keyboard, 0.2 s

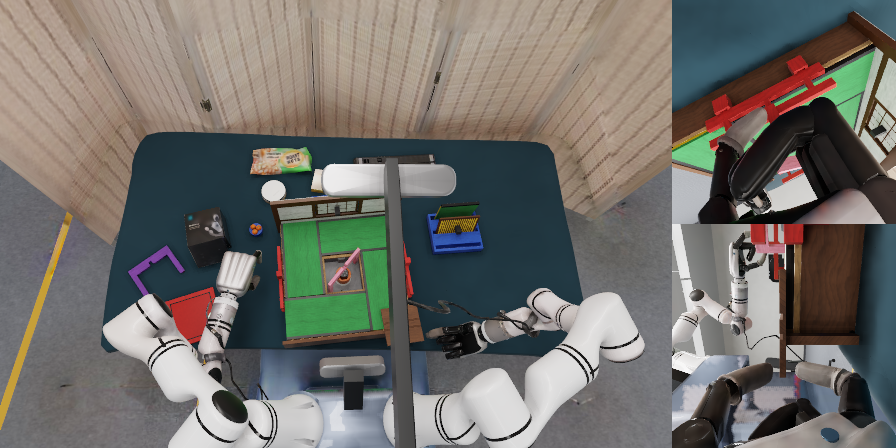R 261 1164 188, -100 0 -1, 0 100 0, 19, tips 14 96 116, 4 118 149, -8 77 94, -25 82 77, -43 75 77. L -193 1097 344, 55 79 25, 15 -39 91, 32, tips 20 94 119, 44 121 142, 34 76 79, 51 74 70, 61 80 51. Camera 1238, 1 92 40, 100 -1 0

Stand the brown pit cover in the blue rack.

R> z7 index 0 1 0 L> z7
